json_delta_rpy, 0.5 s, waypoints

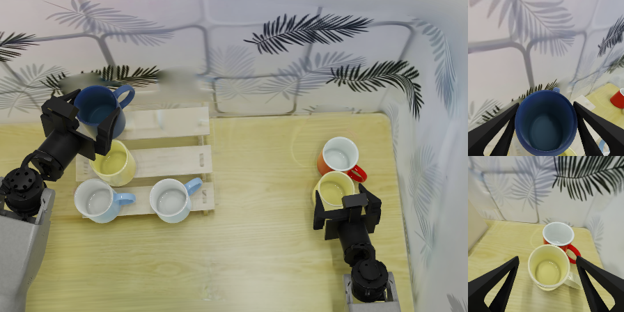R 476 -266 129, 90 9 -43, 10 -99 0, 89. L 627 203 320, 82 -48 -31, -50 -87 1, 81. Camera 252 -27 1292, 26 -2 -96, -5 -100 0

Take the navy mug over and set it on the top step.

{"right": {"position": {"x": -2.5, "y": -0.1, "z": -3.4}, "rotation": {"roll": 0.1, "pitch": 0.3, "yaw": 0.6}, "grip": 1.00}, "left": {"position": {"x": 9.1, "y": 24.6, "z": -4.2}, "rotation": {"roll": 0.1, "pitch": 0.0, "yaw": 2.7}, "grip": 0.73}}
